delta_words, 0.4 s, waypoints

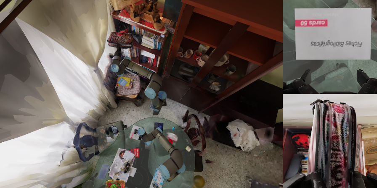R -223 1396 1029, 10 11 99, 1 -99 10, 46. L 0 1992 169, 0 100 0, 30 0 96, 88. Camera 2058, 0 94 33, 100 0 0

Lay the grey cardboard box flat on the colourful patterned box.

R right 9 down 5 away 18 tipaway 1 cw 2 close 39 L down 16 tipaway 0
